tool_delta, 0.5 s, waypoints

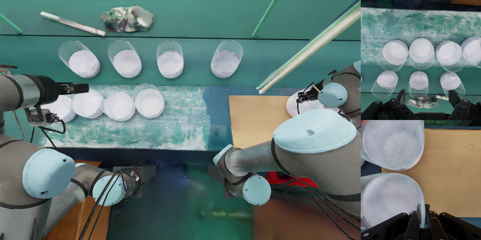R 632 774 285, 0 100 -1, -100 0 0, 10. L -360 481 227, -1 88 48, -100 0 -1, 88. Camera 910, 0 97 23, 100 0 0

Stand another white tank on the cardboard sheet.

R501501503500500500494
